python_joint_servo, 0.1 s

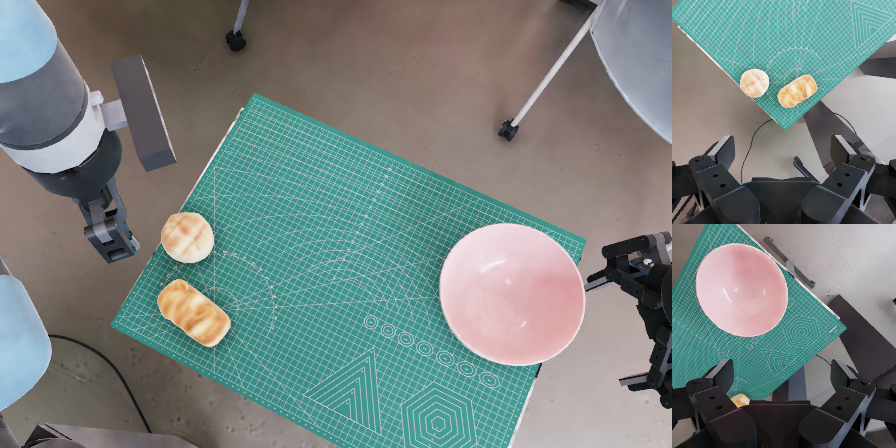R joints -200 -94 101 -86 -82 27, 443 -231 345, -14 21 -97, -74 -67 -4, 85. L joints -204 -116 116 -88 -90 18, 325 254 362, -3 2 -100, -66 -75 0, 85. Camera 224 -47 951, 30 16 -94, 47 -88 0
right.servo_j([-3.490, -1.642, 1.767, -1.497, -1.424, 0.463])
right.gripper.move(0.085)
left.servo_j([-3.555, -2.031, 2.028, -1.537, -1.566, 0.306])
left.gripper.move(0.085)

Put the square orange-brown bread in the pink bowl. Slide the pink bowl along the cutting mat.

right.servo_j([-3.448, -1.386, 1.614, -1.464, -1.334, 0.565])
